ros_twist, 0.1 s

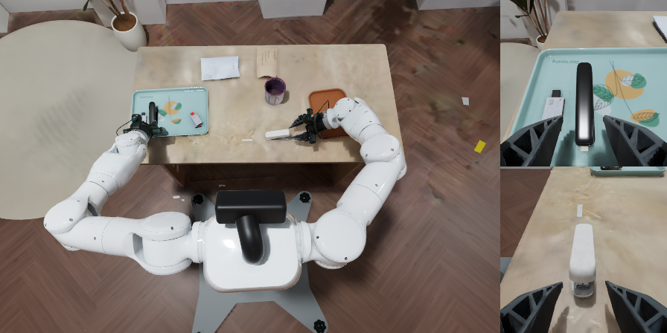R 467 -181 47, -1 74 -67, 100 2 1, 43. L 502 424 76, 74 4 -67, 5 -100 0, 40. Camera -39 -3 1189, 30 0 -95, -1 -100 -1

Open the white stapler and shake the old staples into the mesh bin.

right_twist: {linear: {x: 0.003, y: 0.074, z: -0.093}, angular: {x: 0.00, y: 0.00, z: 0.00}}
right_gripper: {position: 0.044}
left_twist: {linear: {x: 0.000, y: 0.000, z: 0.000}, angular: {x: 0.00, y: 0.00, z: 0.00}}
left_gripper: {position: 0.040}
